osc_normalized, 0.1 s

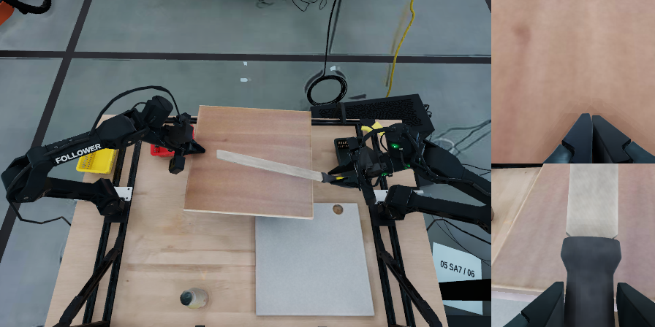R 25 -222 273, -13 89 -44, 99 12 -7, 23. L 129 155 218, 0 -77 -64, -100 -1 0, 0. Camera -274 12 1025, 41 1 -91, 2 -100 0

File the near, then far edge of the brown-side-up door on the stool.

[-0.051, -0.008, -0.034, 0.022, -0.005, 0.102, 1.00, -0.006, 0.004, -0.001, 0.000, 0.000, 0.000, 1.00]
